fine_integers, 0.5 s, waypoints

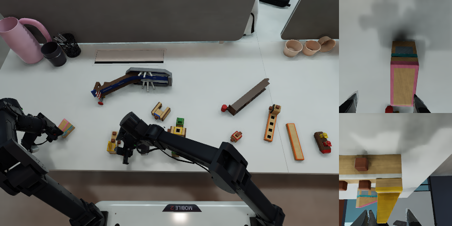R 268 250 79, 2 72 -69, -100 3 0, 39. L 333 504 87, 24 -21 -95, 60 80 -3, 55. Camera 2 7 865, 46 4 -89, 1 -100 -4
26793,24975,7916,-17090,17700,7366,3950,33294,50402,8733,8932,26916,-1853,5513

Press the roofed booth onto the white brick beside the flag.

26794,24978,7890,-17088,17697,7367,3984,34775,51538,7361,9132,27466,-1186,5592
